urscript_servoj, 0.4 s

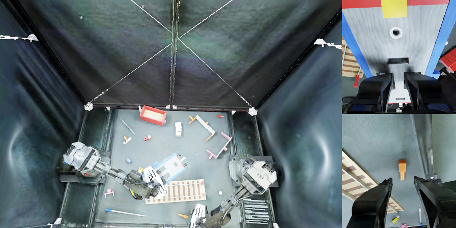R joints 43 19 14 -17 50 -109, -262 -112 56, 7 26 -96, -96 29 0, 33. L joints -23 11 -4 27 84 122, -69 46 211, 42 -17 -89, 80 54 28, 15. Camera -229 15 1235, 45 -1 -89, 2 -100 2
servoj([0.7467, 0.3280, 0.2388, -0.3029, 0.8763, -1.9078]) # right
rq_move(122) # right
servoj([-0.3988, 0.1934, -0.0777, 0.4704, 1.4602, 2.1351]) # left
rq_move(194) # left

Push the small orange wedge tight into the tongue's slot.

rq_move(124) # right
servoj([-0.4731, 0.2135, 0.0009, 0.6338, 1.2786, 2.2725]) # left
rq_move(255) # left
